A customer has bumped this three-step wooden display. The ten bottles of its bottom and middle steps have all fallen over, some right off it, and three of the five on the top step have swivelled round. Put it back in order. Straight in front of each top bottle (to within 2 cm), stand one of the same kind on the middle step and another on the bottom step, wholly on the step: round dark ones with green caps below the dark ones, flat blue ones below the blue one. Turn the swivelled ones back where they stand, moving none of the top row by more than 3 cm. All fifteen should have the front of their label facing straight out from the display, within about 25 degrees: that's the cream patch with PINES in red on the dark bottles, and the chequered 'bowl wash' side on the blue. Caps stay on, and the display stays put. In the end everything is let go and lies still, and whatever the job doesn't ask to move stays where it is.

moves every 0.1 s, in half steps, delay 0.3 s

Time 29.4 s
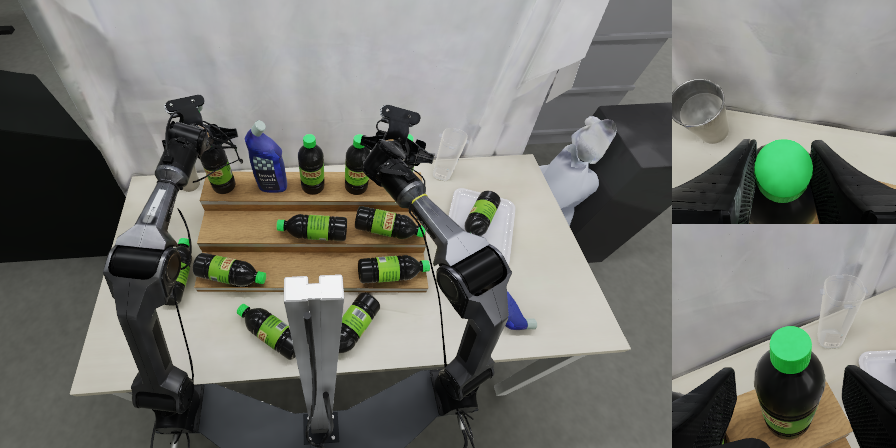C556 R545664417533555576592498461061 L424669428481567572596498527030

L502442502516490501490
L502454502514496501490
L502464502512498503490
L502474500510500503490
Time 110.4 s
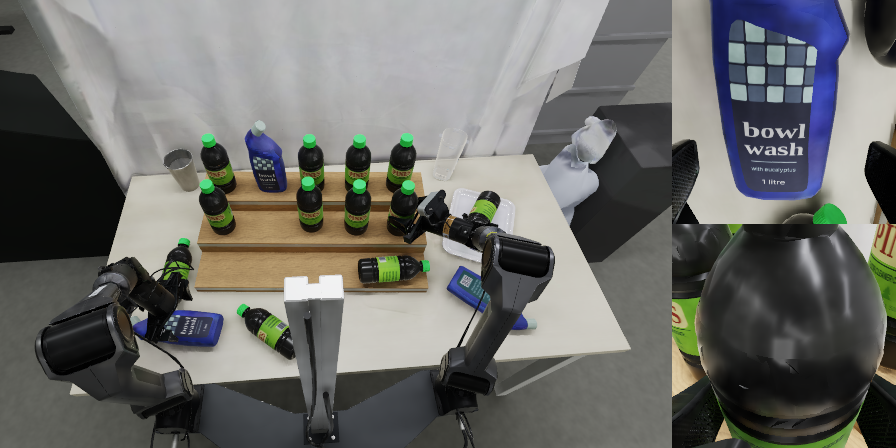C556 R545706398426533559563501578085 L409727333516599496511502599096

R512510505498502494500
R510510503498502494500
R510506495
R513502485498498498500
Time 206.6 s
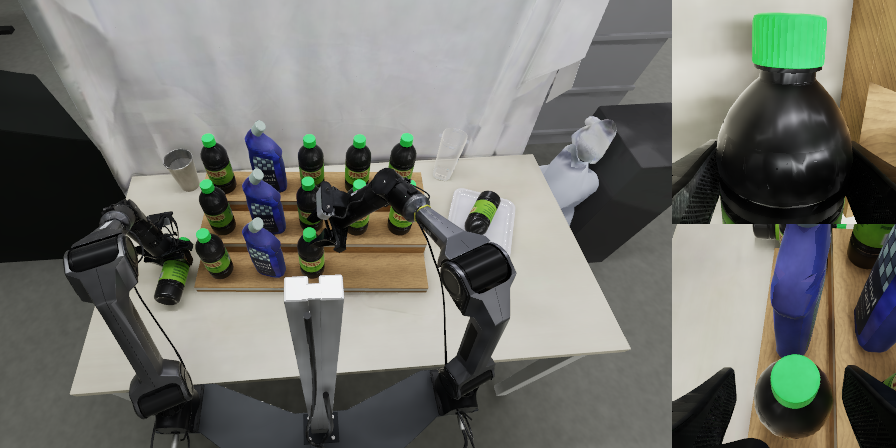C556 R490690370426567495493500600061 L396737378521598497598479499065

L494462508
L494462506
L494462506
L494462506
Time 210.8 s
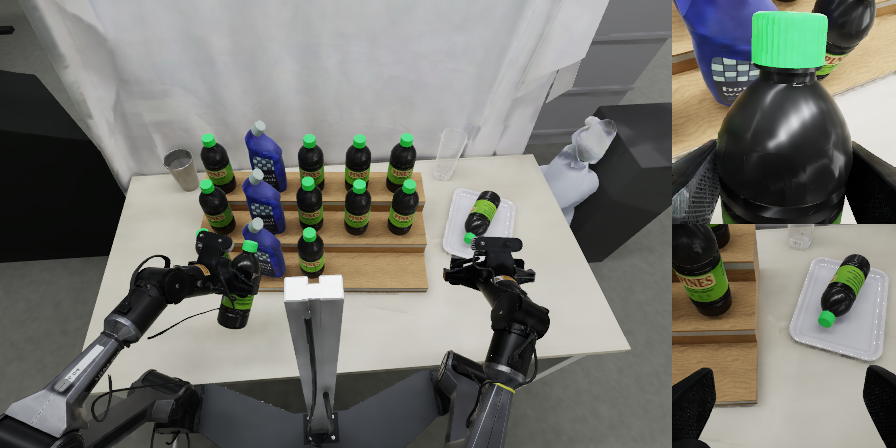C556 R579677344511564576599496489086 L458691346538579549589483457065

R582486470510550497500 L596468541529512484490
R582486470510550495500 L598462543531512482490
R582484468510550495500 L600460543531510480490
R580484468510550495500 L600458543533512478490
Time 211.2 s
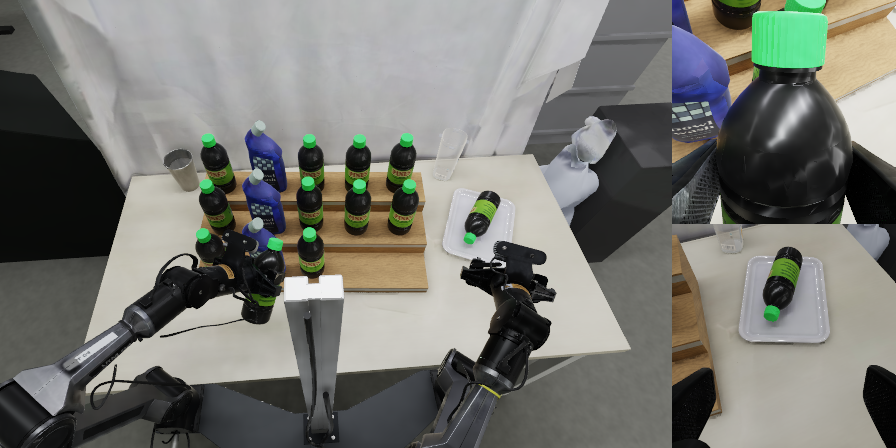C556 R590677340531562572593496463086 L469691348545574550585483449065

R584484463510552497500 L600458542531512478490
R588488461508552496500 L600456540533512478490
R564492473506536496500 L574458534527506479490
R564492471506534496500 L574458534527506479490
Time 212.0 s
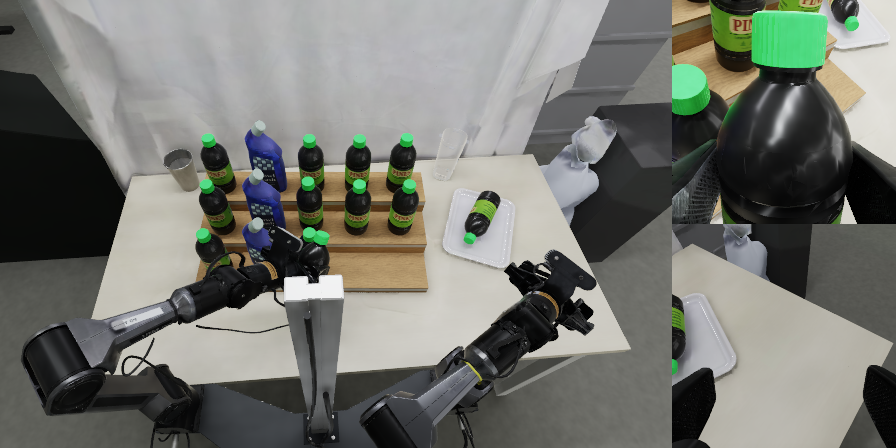C556 R615674327567556549560499420086 L495690352560560553574485434065

R512492503 L598454535534510472490
R510494505 L604452532534512470490
R510496505 L604452532536512468490
R508496502 L604454532536514468490
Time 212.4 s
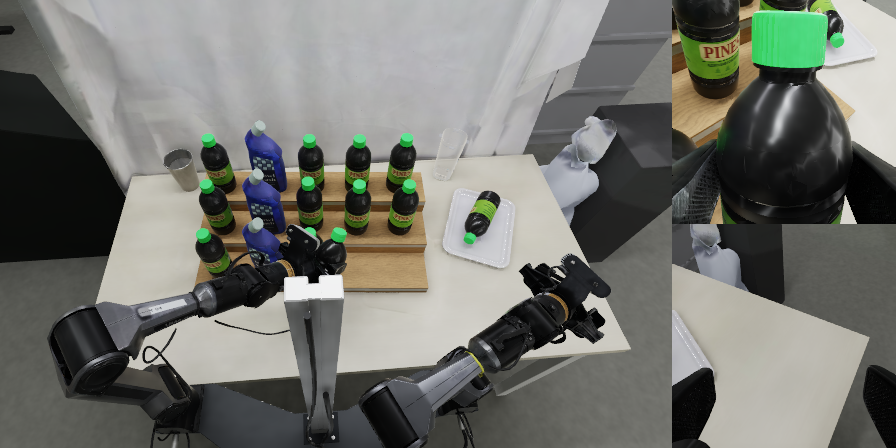C556 R618674325570555545554501416086 L506690355565553555570487430065

R504496502 L602456532536514466490
R502496502 L601456530534514466490
R500496502 L599458529534516464490
R500496502 L597458529536518462490
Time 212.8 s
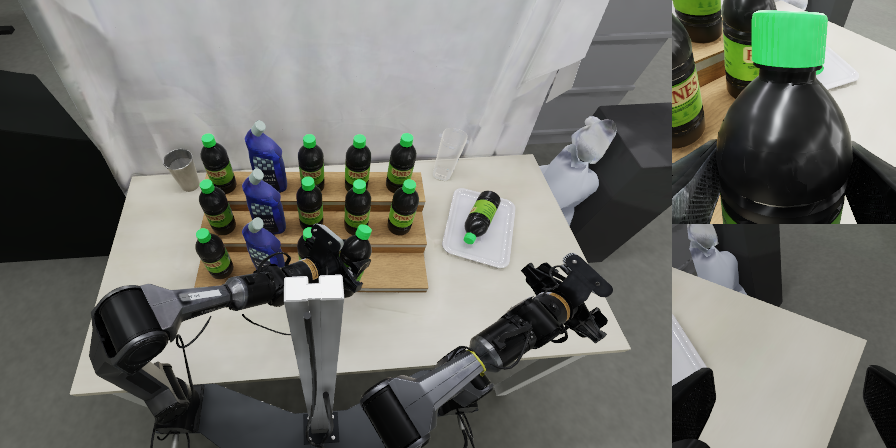C556 R619673325571554545553500415086 L518692358571543555565489425065

L595462529536520458490
L591464529536520456490
L585468529537522454490
L576468530537524454490
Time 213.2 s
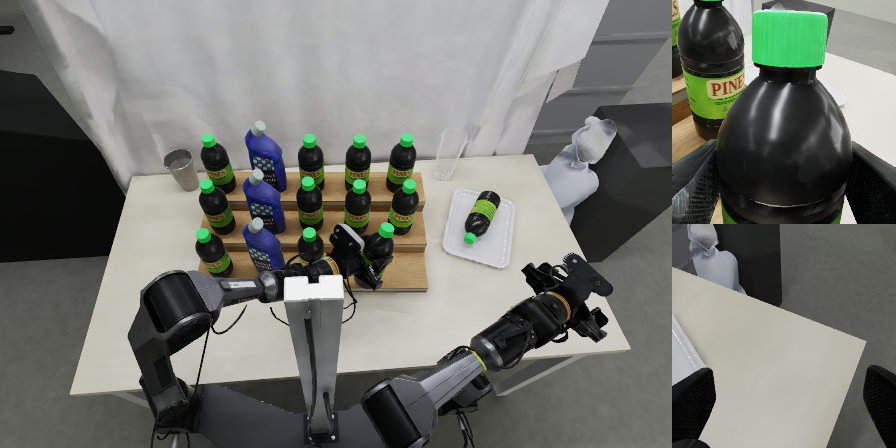C556 R619673326571554545553500415086 L534696363580529552556492418065

L562472531535522454490
L550474531532520456490
L529476520526514463490
L514476509520508469490
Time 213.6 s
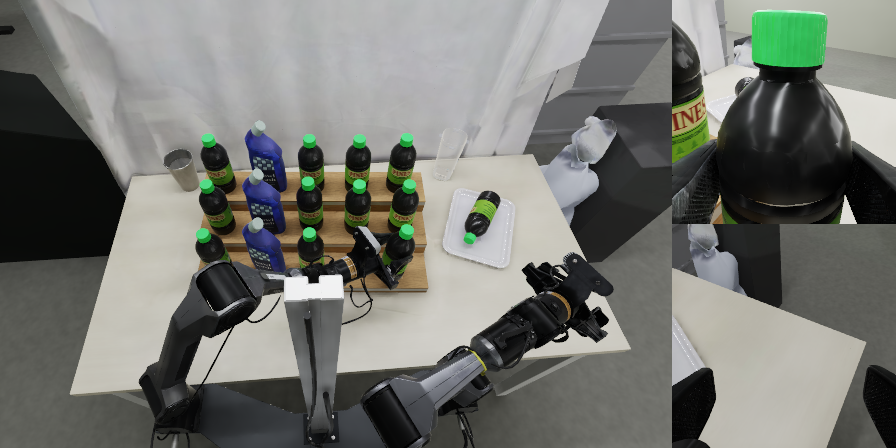C556 R619673326571554545553500415086 L547702368589512545546497411065

L504476502513504475490
L502472500511504479490
L502468500511502481490
L502464500511502481490
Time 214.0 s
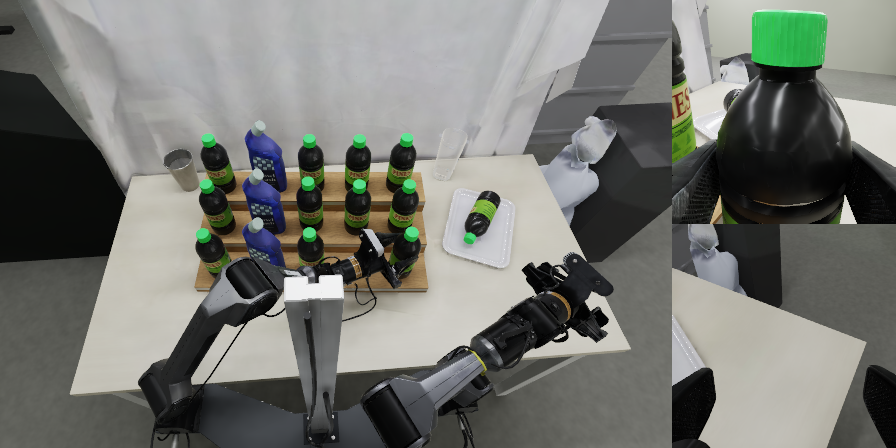C556 R619673326571554545553500415086 L550710371591506541542498409065

L500470500509502484490
L500476500509502486490
L500482502507502488490
L498488502507500490490
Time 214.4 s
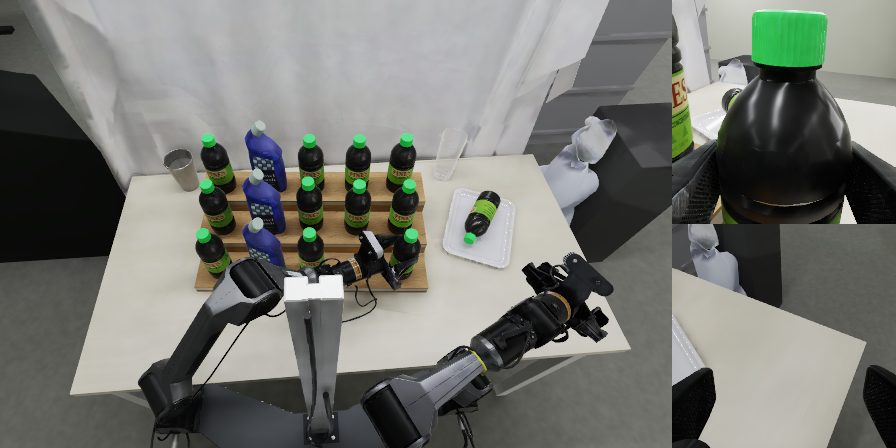C556 R619673326571554545553500415086 L550710371591504541541498409065

L498494502504500492490
L498498502504500494490
L498498502504500494490
L498498502504500494490
L498498502504500494490
L498498502504500494490
L498498502504500494490
L498498502504500494490
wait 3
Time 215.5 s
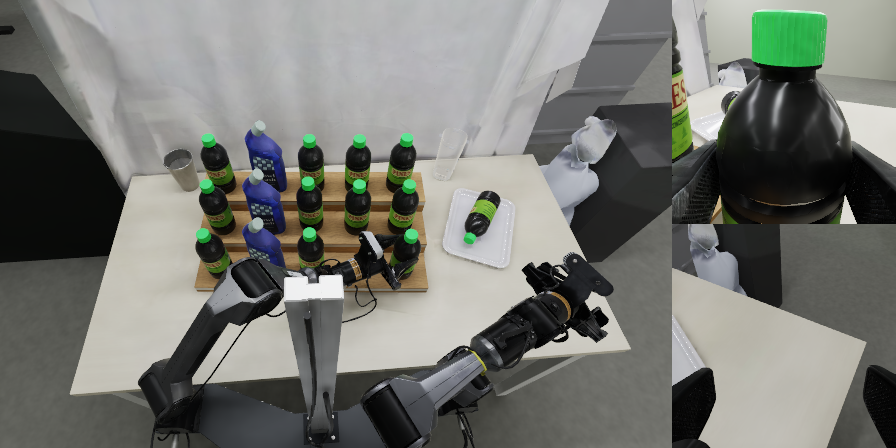C556 R619673326571554545553500415086 L550710371591502541541498409065

hold
hold
L498498502500500500523
L498498502500500500523
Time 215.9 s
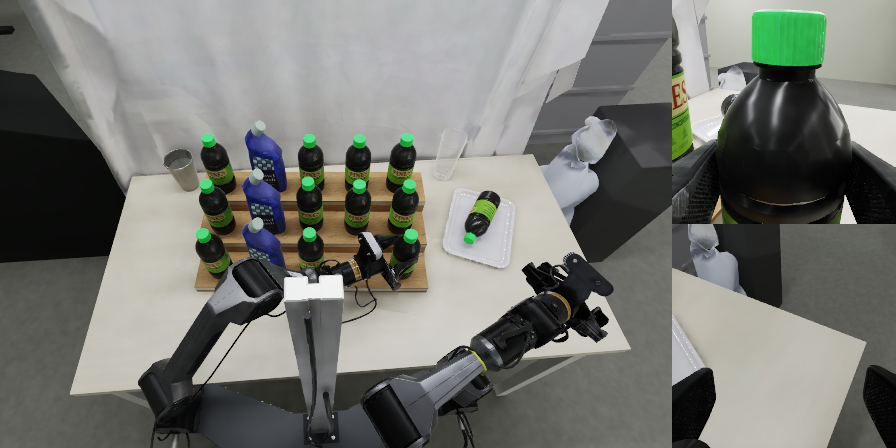C556 R619673326571554545553500415086 L550710371591501541541498409065

L498500500500500500518
L498510496
L500512496494500504500
L500512494494500504500
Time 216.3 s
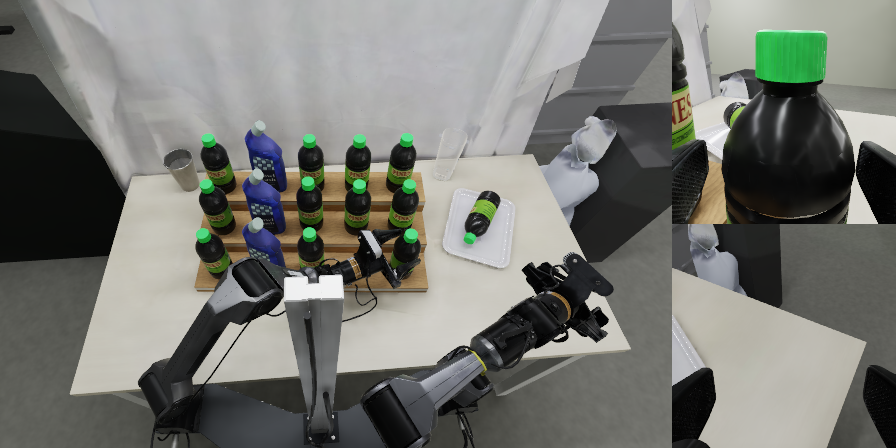C556 R619673326571554545553500415086 L550708372591498541541500409087

L500512496496500504500
L490512491
L483510489
L467506482
L455500476500502498500
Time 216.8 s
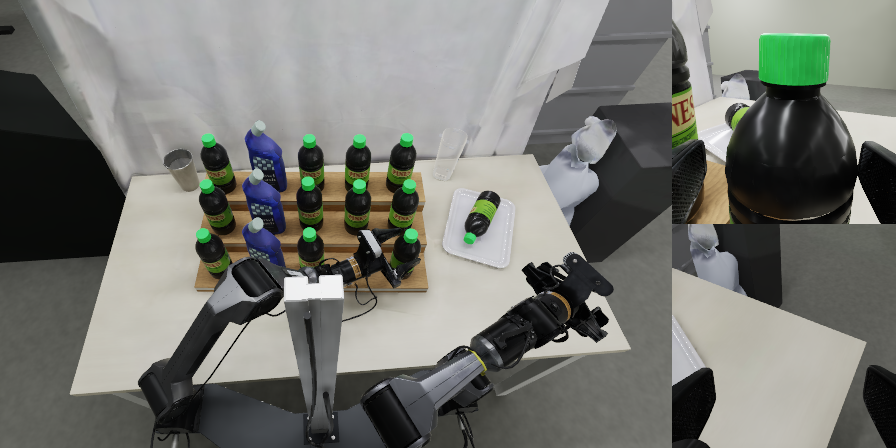C556 R619673326571554545553500415086 L550708372591499541541499409087

L449502477494500506500
L449508483487498513500
L469496488477498523493
L484488491468496530494
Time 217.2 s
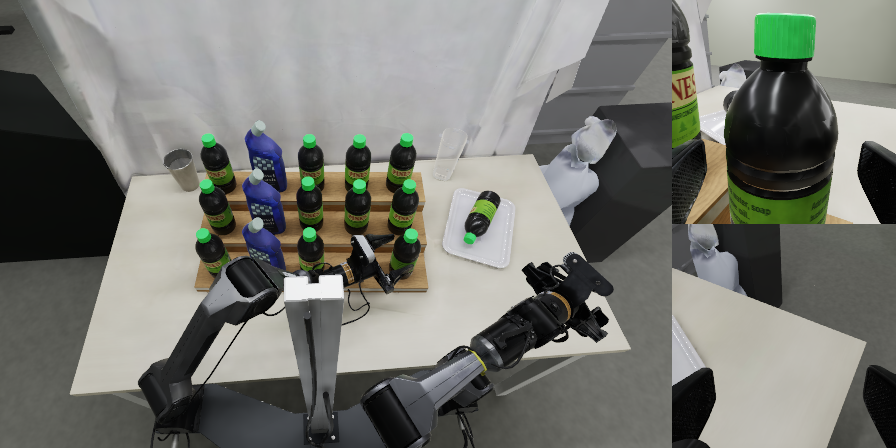C556 R619673326571554545553500415086 L543710368591502542542497409087

L498478496464492534492
L502472498464490536495
L510468501468486534492
L512462503470482532494
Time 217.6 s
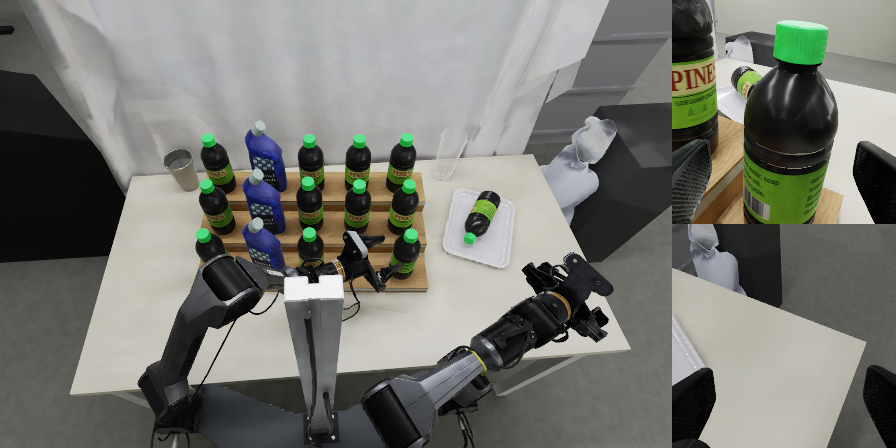C556 R619673326571554545553500415086 L538707368588521544546490412079

L514462501474476533493
L514462503474470531495
L512464499478466529493
L512464495480464529494
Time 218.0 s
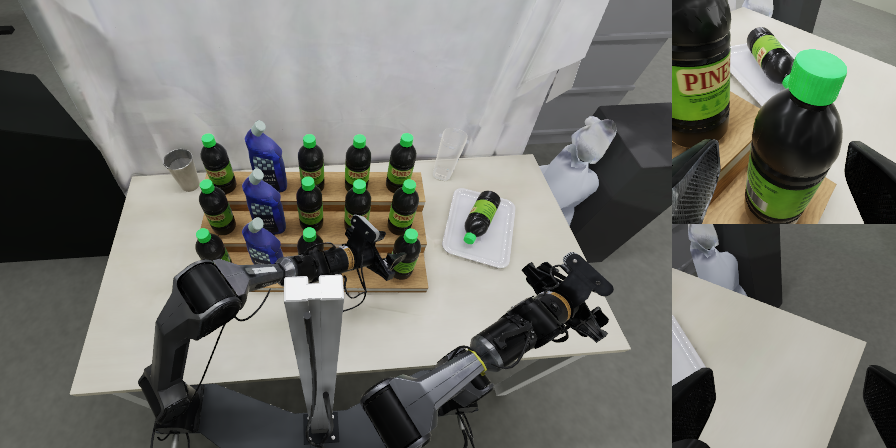C556 R619673326571554545553500415086 L540701369579542546556484419071

L513464489485462525500
L513468487489460523500
L513480483493458524500
L513486483497456524500
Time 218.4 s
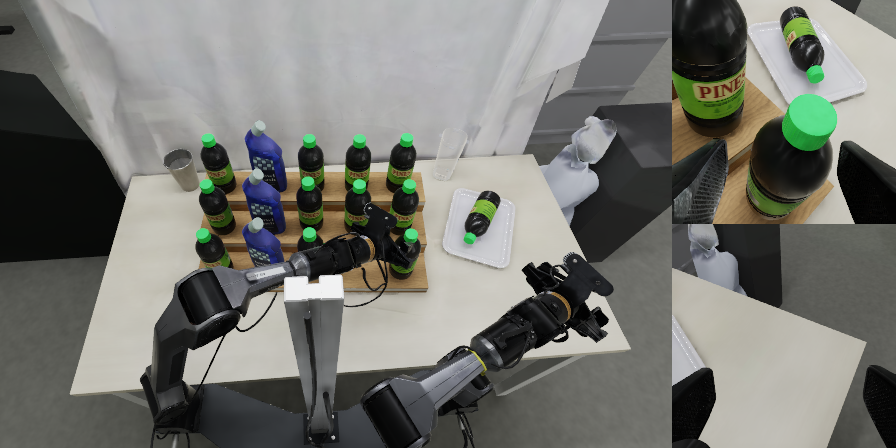C556 R619673326571554545553500415086 L542693369561558554573485433063

L511488483499456520500
L507490482503456518500
L501498490503468514500
L496504496503482510500
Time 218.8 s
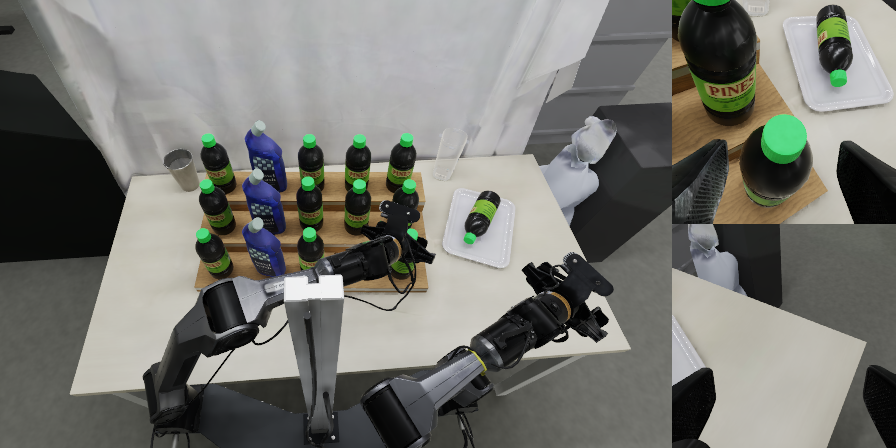C556 R619673326571554545553500415086 L546687366541566563587492451063

L494508502502492506500
L496506504
L498504506
L500504504
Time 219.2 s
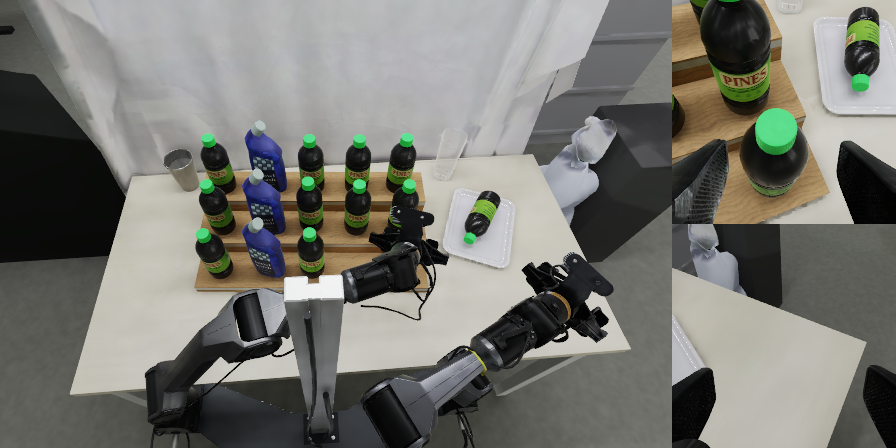C556 R619673326571554545553500415086 L547686364527568568594497465063

L500504504
hold
hold
hold
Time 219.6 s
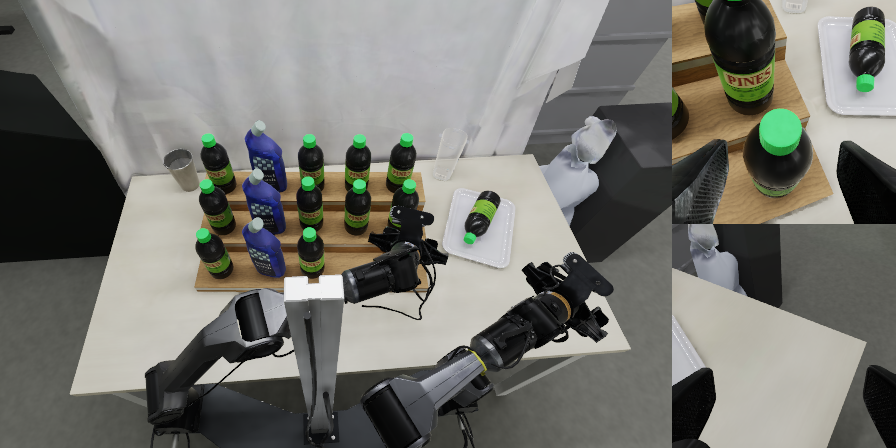C556 R619673326571554545553500415086 L547686365526568569594499467063

hold
L504504502
L508510506502504500500
L511520515
L513530523
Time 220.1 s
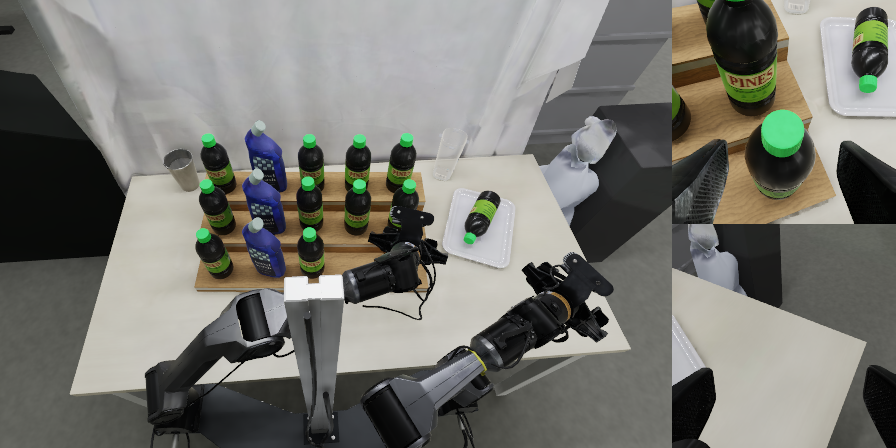C556 R619673326571554545553500415086 L547687365525567569594499467063

L514536531
L516532539
L512522539
L510516535
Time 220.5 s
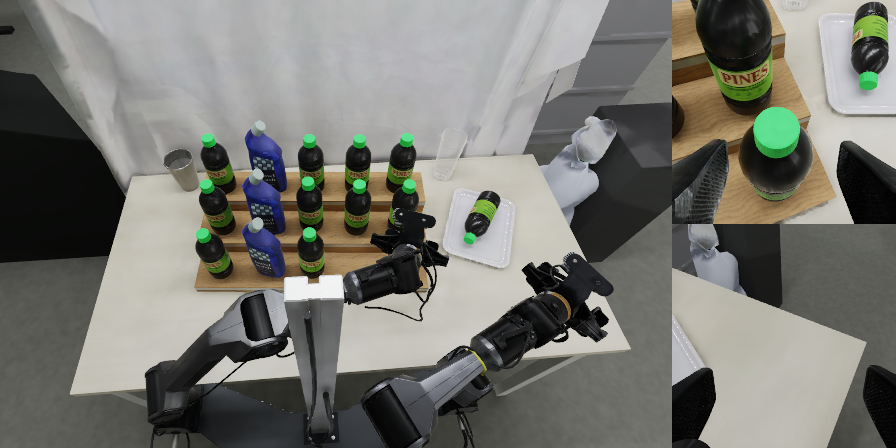C556 R619673326571554545553500415086 L548690366525568569594500466063

L509508521
L507502510
L506500504
L506498502
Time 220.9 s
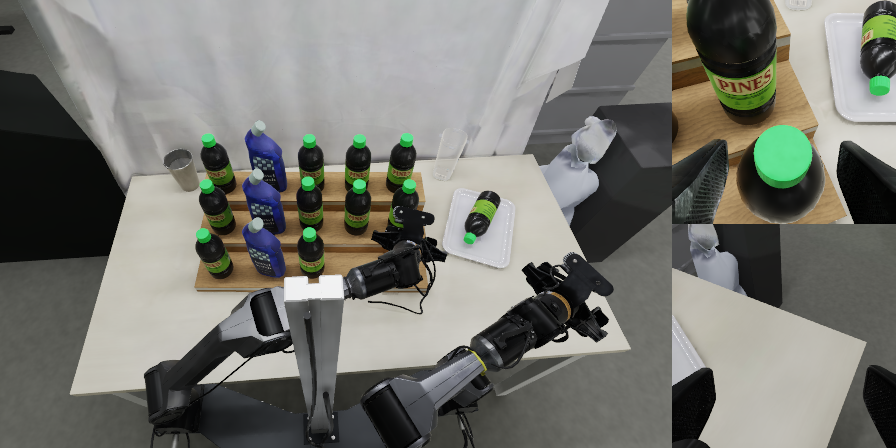C556 R619673326571554545553500415086 L549695371525567570594500467063

L506498502500502496460
L506498502500502496460
L504500502498502498460
L502500502498502500476
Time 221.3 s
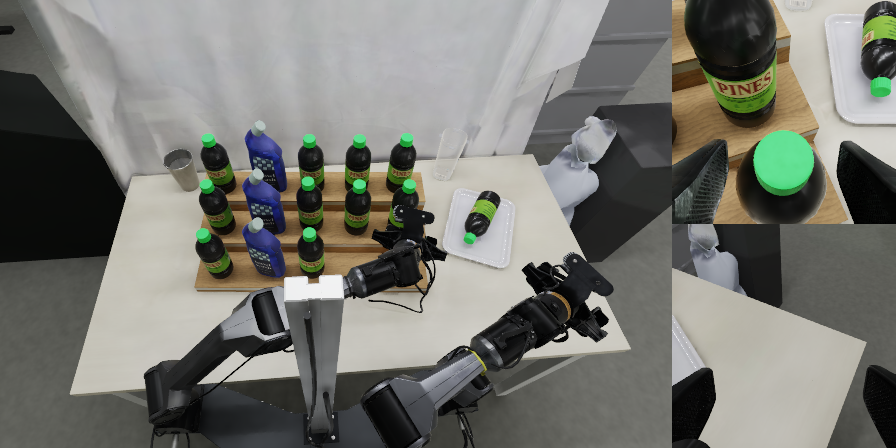C556 R619673326571554545553500415086 L550695372525567570594500466047

L502500500500500500476
L502500500500500500476
L506488500502508496490
L510474501504516496490
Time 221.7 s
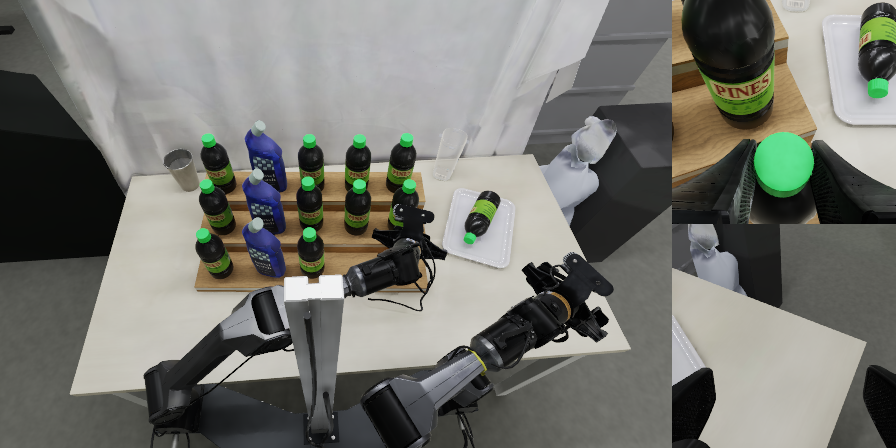C556 R619673326571554545553500415086 L550695372526567569594499466031

L516452499508526492490
L520428497511534487490
L520420493513544485490
L523414491513550483490
